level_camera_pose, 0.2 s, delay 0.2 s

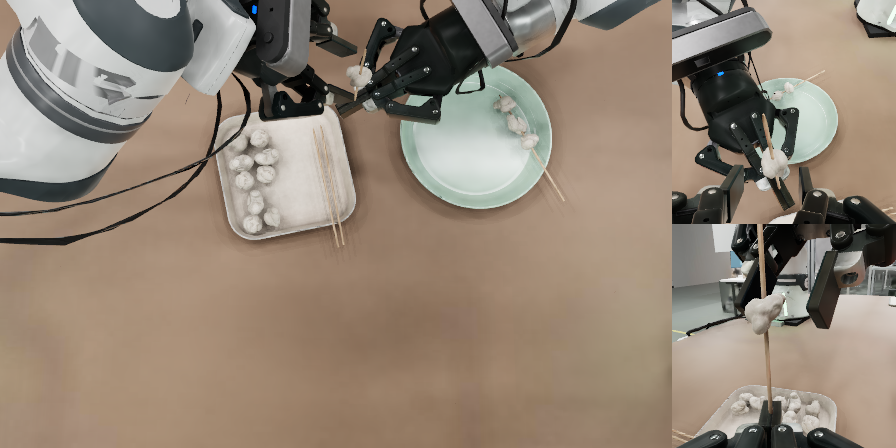R 53 761 273, -86 22 -47, -48 0 88, 3. L 40 680 279, 71 71 -1, -5 3 -100, 44. Camera 858, 5 98 19, 100 -5 0
R513690318414522453452500588003 L510670320571571499495503400044

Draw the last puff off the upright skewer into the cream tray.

R513690318414521453452500588000 L514671319571571497495500400044
